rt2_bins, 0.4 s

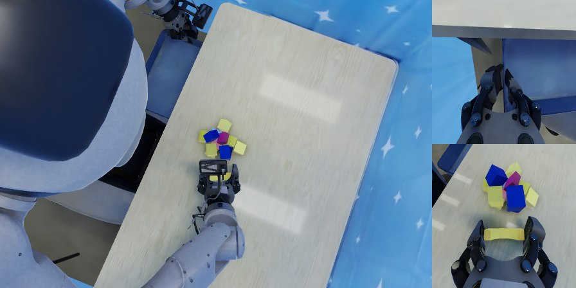R 274 38 26, -33 70 -63, 91 42 0, 85. L 25 394 -63, 52 -11 -85, 0 -99 13, 2. Camera 308 -59 1103, -6 15 -99, 92 39 0

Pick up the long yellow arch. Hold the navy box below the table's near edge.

0 128 128 127 128 128 128 161 130 127 128 128 128 128 255
